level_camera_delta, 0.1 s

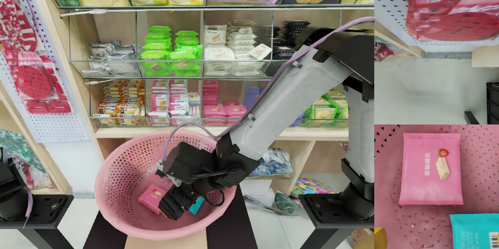R -37 445 309, -51 80 32, 52 -1 85, 77. L -577 108 518, -1 88 47, 100 1 1, 94. Camera 415, 0 56 83, 100 1 0

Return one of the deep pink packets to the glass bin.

R488488499505503511501 L500500500
